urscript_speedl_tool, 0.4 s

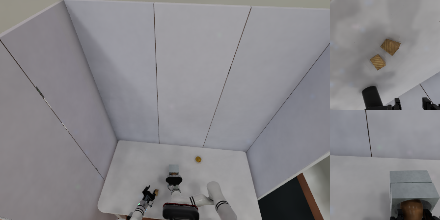R 72 1214 450, 0 66 75, 100 0 0, 37. L -88 1224 361, 26 57 78, -76 -37 53, 41. Camera 1353, 0 74 67, 100 -1 0

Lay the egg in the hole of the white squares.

speedl(in_tool([0.002, 0.005, 0.007, -0.01, 0.00, 0.00]), a=5) # right
rq_move(41) # right
speedl(in_tool([0.000, 0.000, 0.000, 0.00, 0.00, 0.00]), a=5) # left
rq_move(82) # left
